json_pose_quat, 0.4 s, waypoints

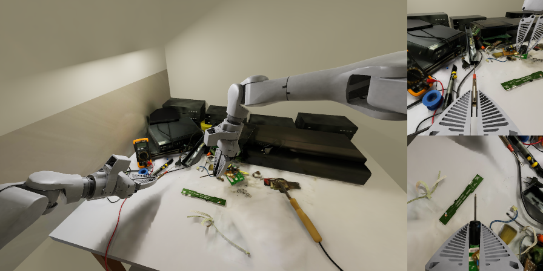R 386 -30 79, -7 20 -98, 93 36 0, 21. L 350 236 71, 64 -50 -59, -62 -78 -1, 9. Base. Camera -115 28 586, 84 0 -54, 0 -100 0
{"right": {"position": [0.386, -0.030, 0.079], "rotation": [0.087, -0.564, -0.819, -0.062], "gripper": 0.021}, "left": {"position": [0.350, 0.236, 0.071], "rotation": [0.147, 0.841, -0.293, 0.431], "gripper": 0.009}, "base": [0.000, 0.000, 0.000]}

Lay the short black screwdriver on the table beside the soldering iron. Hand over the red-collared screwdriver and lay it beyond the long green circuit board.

{"right": {"position": [0.331, -0.142, 0.084], "rotation": [0.072, -0.731, -0.674, -0.080], "gripper": 0.000}, "left": {"rotation": [0.147, 0.841, -0.293, 0.430], "gripper": 0.000}}
